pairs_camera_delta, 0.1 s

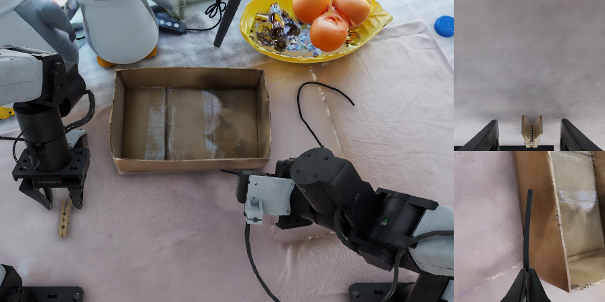R 62 45 679, -54 -21 81, 10 -98 -19, 3. L -272 84 695, -4 78 62, 100 -1 7, 46. Camera 709, 5 -36 -93

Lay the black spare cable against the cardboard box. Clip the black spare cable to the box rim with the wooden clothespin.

R: position x=+0 y=+0 z=+0 rotation rx=-0.1 ry=+0.0 rz=+0.1 grip=-3 | L: position x=+1 y=-2 z=+1 grip=-8
